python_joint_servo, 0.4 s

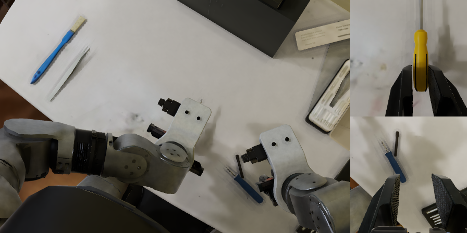R joints -45 -53 56 -11 65 65 -5, 226 -125 98, 15 20 -97, 77 -64 -1, 32. L joints -30 21 -65 4 -87 14 71, 217 34 41, 41 5 -91, 6 -100 -3, 14. Camera 111 -10 845, 16 9 -98, 50 -86 0
right.servo_j([-0.790, -0.923, 0.969, -0.194, 1.130, 1.129, -0.094])
right.gripper.move(0.032)
left.servo_j([-0.525, 0.375, -1.131, 0.065, -1.519, 0.241, 1.232])
left.gripper.move(0.014)

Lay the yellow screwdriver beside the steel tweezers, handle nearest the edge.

right.servo_j([-0.797, -0.972, 1.106, -0.230, 0.944, 1.015, 0.069])
right.gripper.move(0.033)
left.servo_j([-0.429, 0.726, -1.100, -0.175, -1.549, 0.286, 1.065])
left.gripper.move(0.000)
